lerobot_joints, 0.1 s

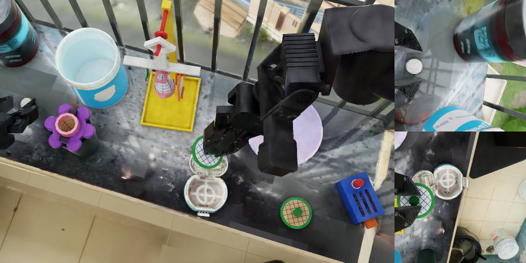R joints -62 -47 79 -99 13 -25 60, 364 -39 128, -10 48 -87, 32 85 42, 15. L joints -19 38 -15 -89 29 51 -14, 564 323 30, 61 -22 -76, -34 -94 0, 43. Camera 174 34 891, 28 -6 -96, -21 -98 0
{"right_j1.pos": -62.5, "right_j2.pos": -47.0, "right_j3.pos": 79.0, "right_j4.pos": -99.5, "right_j5.pos": 13.1, "right_j6.pos": -25.5, "right_j7.pos": 60.3, "right_grip.pos": 15, "left_j1.pos": -19.0, "left_j2.pos": 37.9, "left_j3.pos": -15.0, "left_j4.pos": -88.6, "left_j5.pos": 28.9, "left_j6.pos": 50.8, "left_j7.pos": -13.6, "left_grip.pos": 42}

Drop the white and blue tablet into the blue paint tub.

{"right_j1.pos": -62.5, "right_j2.pos": -47.0, "right_j3.pos": 79.0, "right_j4.pos": -99.5, "right_j5.pos": 13.1, "right_j6.pos": -25.5, "right_j7.pos": 60.3, "right_grip.pos": 0, "left_j1.pos": -19.9, "left_j2.pos": 37.1, "left_j3.pos": -16.0, "left_j4.pos": -86.6, "left_j5.pos": 28.2, "left_j6.pos": 49.8, "left_j7.pos": -14.0, "left_grip.pos": 43}
